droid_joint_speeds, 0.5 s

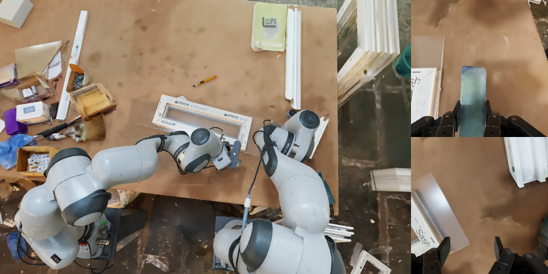R joints -11 -3 -8 -144 0 140 19, 433 -493 168, -1 0 -100, -61 -79 0, 66. L joints -40 35 -20 -106 -10 155 55, 346 -276 107, -8 -37 -92, -98 19 0, 35. Camera 172 -177 1253, 24 1 -97, 8 -100 1

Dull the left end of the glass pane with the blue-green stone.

[0.00, 0.00, 0.00, 0.00, 0.00, 0.00, 0.00, 0.26, -0.04, 0.32, -0.02, 0.10, 0.07, 0.25, -0.02, 1.00]
